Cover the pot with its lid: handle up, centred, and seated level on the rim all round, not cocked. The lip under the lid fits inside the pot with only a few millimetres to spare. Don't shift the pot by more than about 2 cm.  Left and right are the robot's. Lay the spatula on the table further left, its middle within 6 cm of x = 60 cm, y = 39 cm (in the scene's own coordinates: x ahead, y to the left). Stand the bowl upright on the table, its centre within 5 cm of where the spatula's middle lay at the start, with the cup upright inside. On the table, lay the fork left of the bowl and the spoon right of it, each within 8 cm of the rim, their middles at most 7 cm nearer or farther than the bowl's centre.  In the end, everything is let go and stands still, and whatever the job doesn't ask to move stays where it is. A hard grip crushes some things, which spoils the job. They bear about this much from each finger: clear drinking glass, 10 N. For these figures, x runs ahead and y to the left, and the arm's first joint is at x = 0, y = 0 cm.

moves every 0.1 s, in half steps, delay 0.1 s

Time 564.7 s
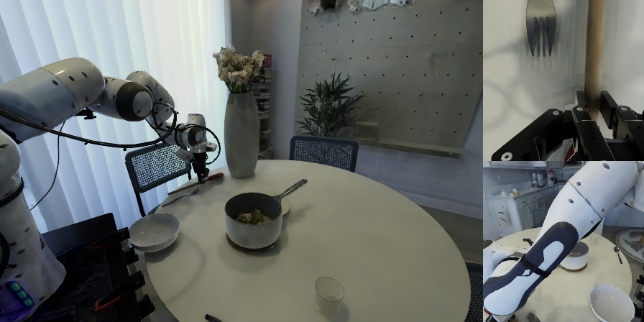C523 R442641520499600500436500577017e407519420

R506504506499502498515
R504498505499500498508
R503496501
R502496499
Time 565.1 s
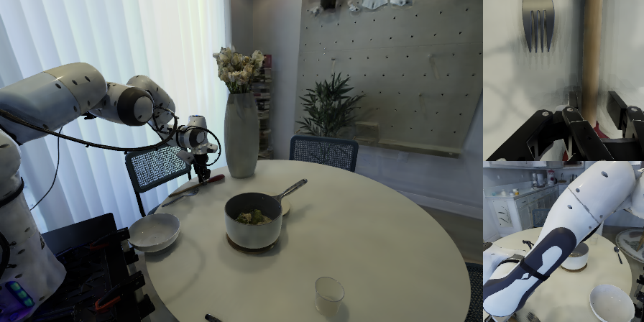C523 R443641521499600500437500578032e407522421

R501498496
R501500496
R501500496
R501500496
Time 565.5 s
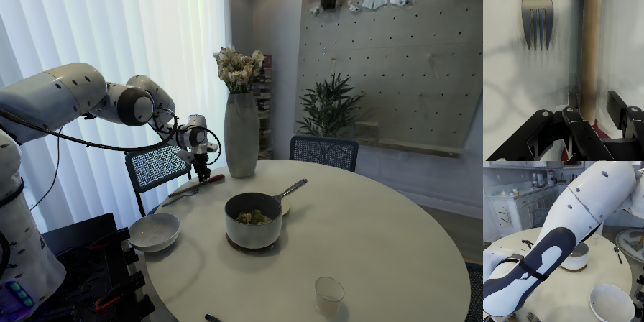C523 R443641521500600500437500578032e407522421

hold
hold
hold
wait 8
R500472500
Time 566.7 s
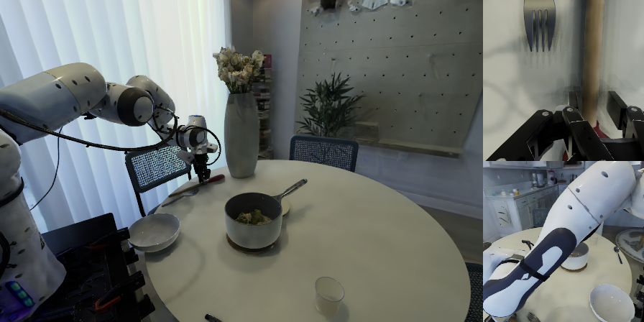C523 R443641521500600499437501577032e407520420

R500446500
R489412476497498499500
R476386451494496496500
R454396400489492493513
R432412356489492493513
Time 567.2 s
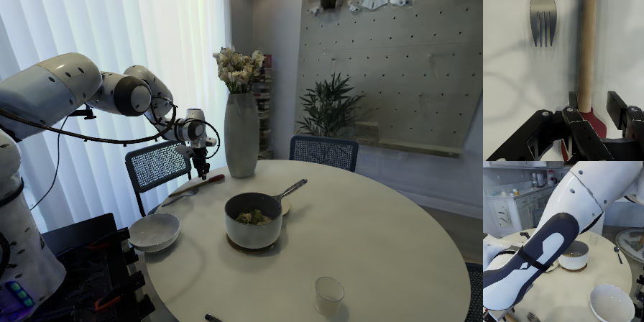C523 R441630519502600498436503576034e406509418

R417444324488490491511
R405472296487490492500
R393502270482490491500
R389520257480490492500
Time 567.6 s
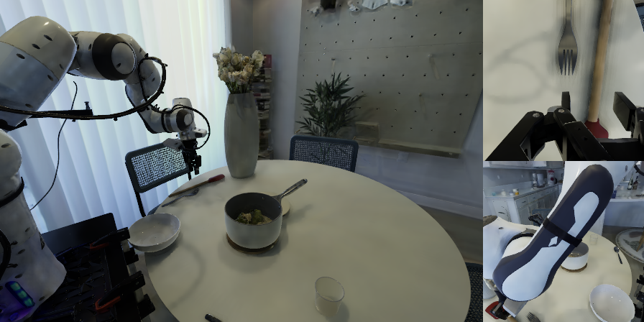C523 R433620501508600495432509573045e401488411

R391518265482488491500
R401498291488488489500
R409480314494488489500
R414470329496490489500
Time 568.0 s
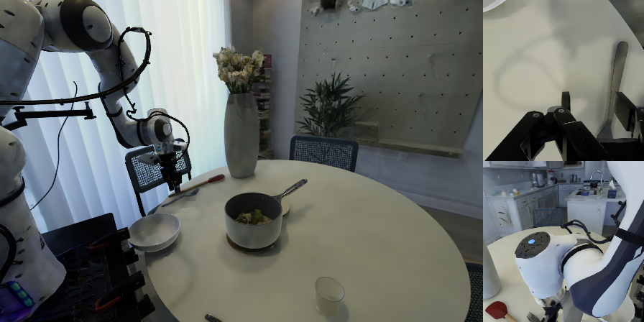C523 R417626467513598484429520567045e393473403

R416470334499490490500
R417474343499492492500
R426482363502492493500
R436490385502494495500
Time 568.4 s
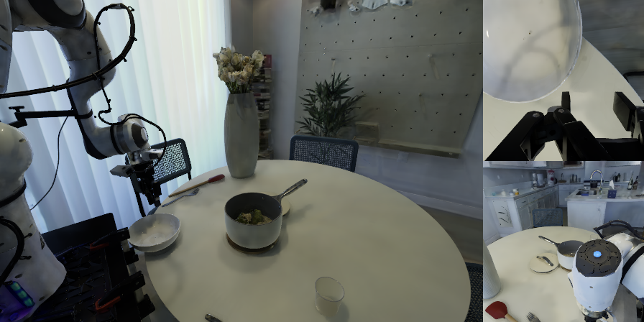C523 R407625444518596481427527563045e386465396

R460506427503496497500
R480522461504496499500
R497530492506498498500
R507536508506498500500
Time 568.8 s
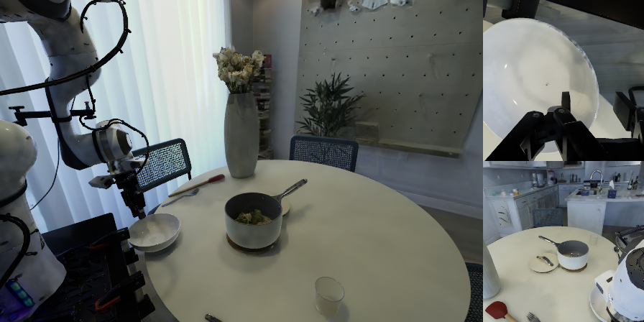C523 R400627428521596480427529561045e382462393

R509538518
R507536521
R509530525
R508526529
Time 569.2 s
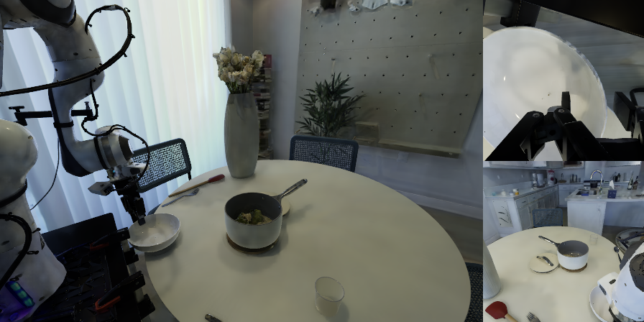C523 R400631426520596480427529562045e382464396

R508518535
R507514538
R507510538
R506508536
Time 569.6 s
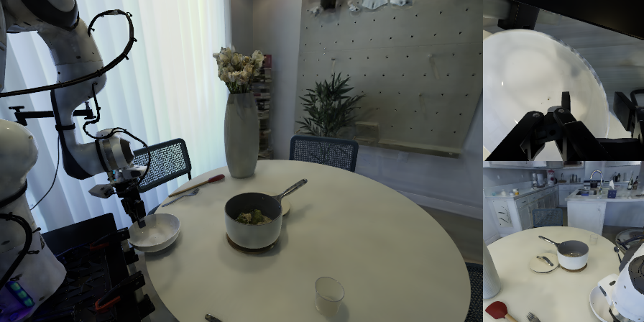C523 R400633426520596480427528562045e382465398

R506508536
R506508536
R506508530
R505508520
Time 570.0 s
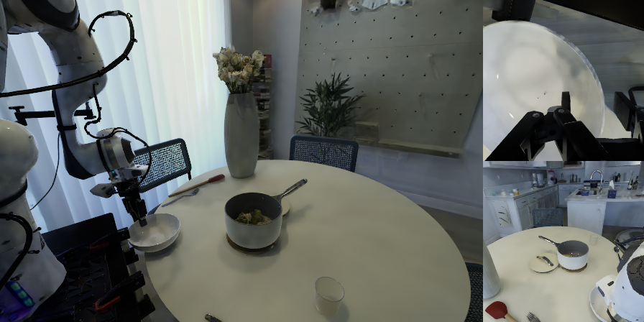C523 R401633428521596481426528562045e382466398

R503506509
hold
hold
R499496498
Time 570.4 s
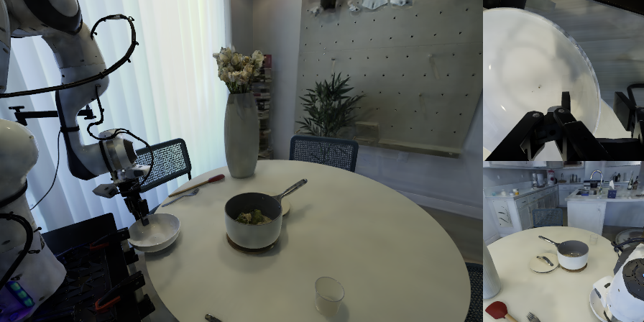C523 R402634430521596482426528562045e382467400

R499496498
R499496498
R499496498
R499496498
R499496498
R499496498
R499496498
R499496498500500500460
R499496498500500500460
R499496498500500500460
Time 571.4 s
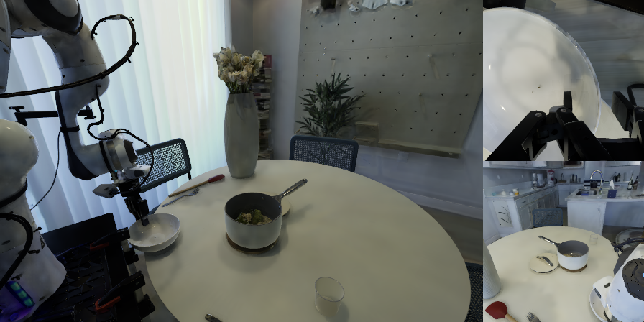C523 R402634431521596482426528562037e382467400

R499496498500500500467
R499496496500500500477
R499496496500500500486
R499498496500500500491
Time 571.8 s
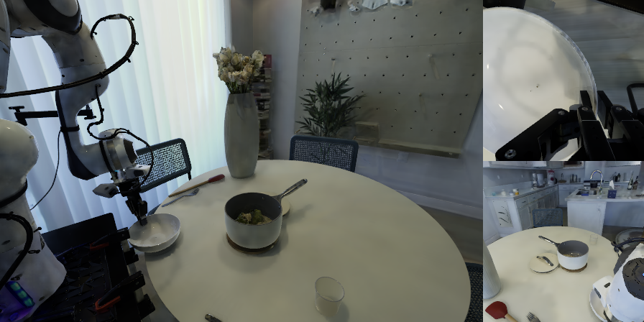C523 R401634431521596482426527562009e382467400

R499498496500500500491
R499498496500500500491
hold
hold
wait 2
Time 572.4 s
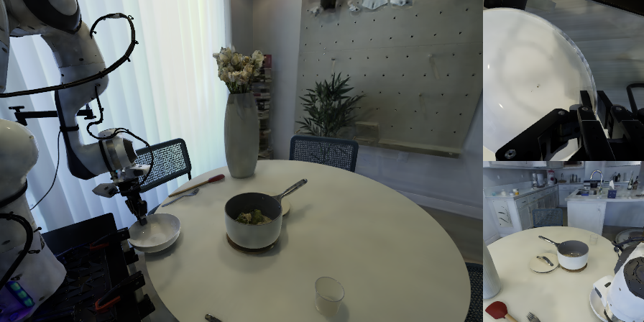C523 R401633430521596483426527561009e382466398

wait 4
R501476502
R505452507500496500492
R524438544500490500492
R546428583497482499492
R568440620497478499492
R583458645497476499492
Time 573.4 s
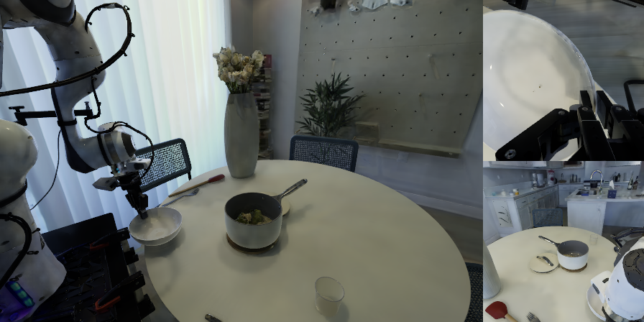C523 R403627435522596484424527559009e383463395

R586480654496476501492
R583500657494476502492
R574520644494478502492
R564534632494478502492
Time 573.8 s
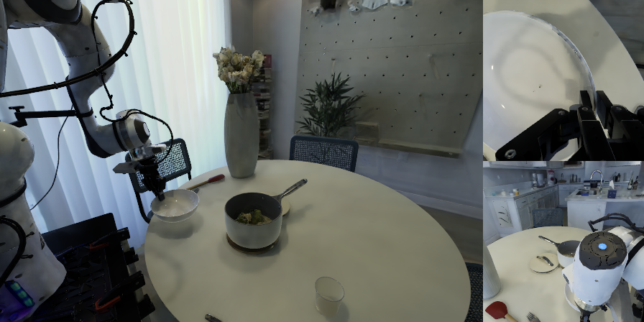C523 R416621457525596488418528551009e387466397

R548544606492480503492
R538548589493482505492
R525550565493486505492
R519548548495488504492
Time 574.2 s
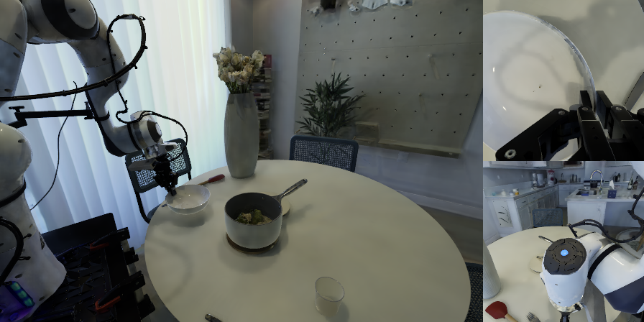C523 R422626468526596489415528545009e390472404

R512542534495490504492
R510538528497492503492
R509530526497494503492
R509524526499494503492
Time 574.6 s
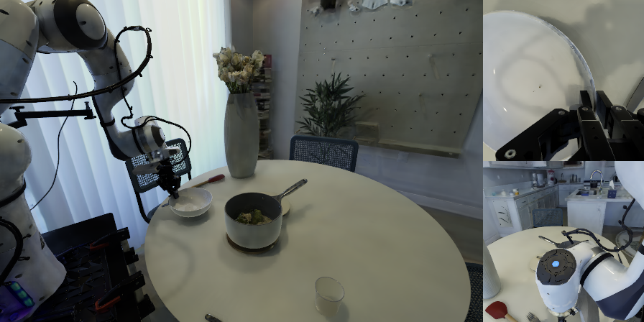C523 R422631469526596488414529543009e391476407

R507518527499494503492
R507514527499494503492
R507510527501494502492
R507508525501494502492
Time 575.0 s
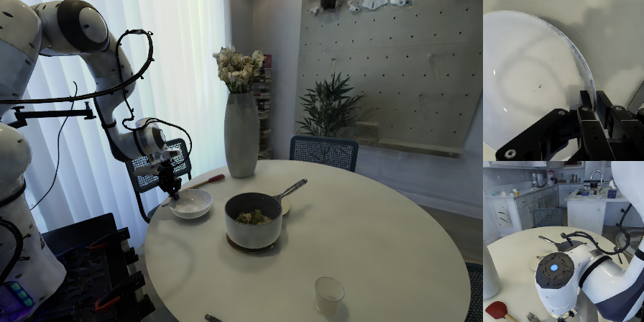C523 R422632469526596487414529543009e391478408

R507508525501494502518
R507508525499494503518
R505508521499494503517
R504512511499496503508
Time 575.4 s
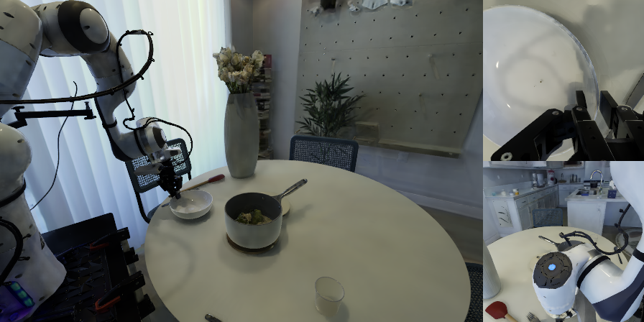C523 R423631472526596489413529541026e392478409

R500514500
R498514494
R496508495
R497502497
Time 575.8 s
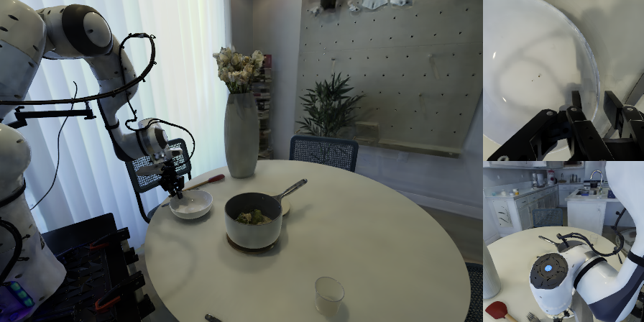C523 R424634473526596488413528540026e392480409

R497496499
R499494498
R499494498
R501496497
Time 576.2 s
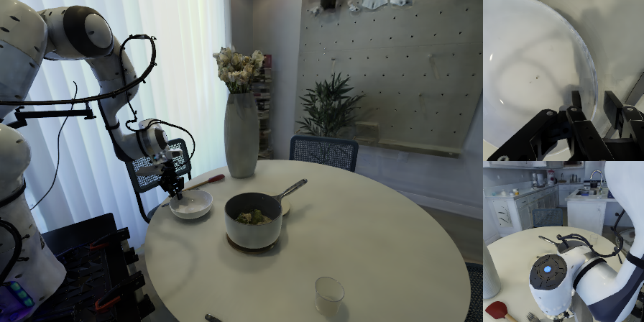C523 R423633473525596488413528540026e393480410

R501496497
R499496498
R499496498
R499496498
R499496498
R499496498
R499496498
R499496496
R499498496
R499498496
R499500496
R499500496
R491476499
R486452503
R490426491501506502500
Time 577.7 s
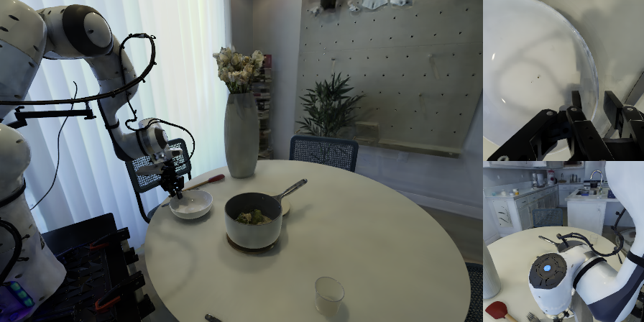C523 R423632473525596488413528541026e392478408

R496410478501514504500
R525428427501522504500
R552450382502526506500
R570476344505534507519
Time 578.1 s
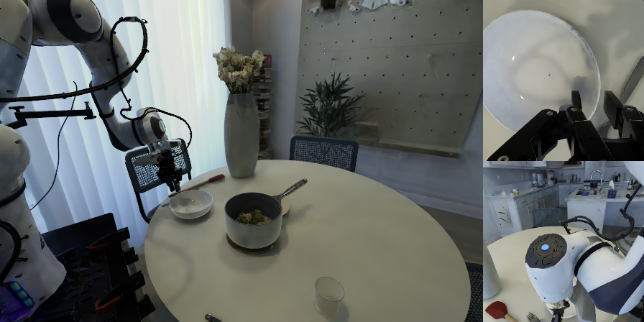C523 R425621467523596486417527548026e392471401

R579490328507542508519
R579496328511550507516
R575496334513554506507
R573494341515558505500
